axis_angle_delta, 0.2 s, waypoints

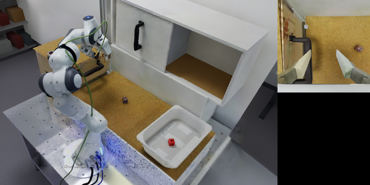R 364 286 273, 31 -2 -95, -1 -100 1, 60. Camera -550 -820 1177, 58 49 -65, 68 -73 6

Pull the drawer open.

position: -2.9 4.6 -4.0; rotation: 0.05 1.00 0.04 12.5; gripper: 6.0
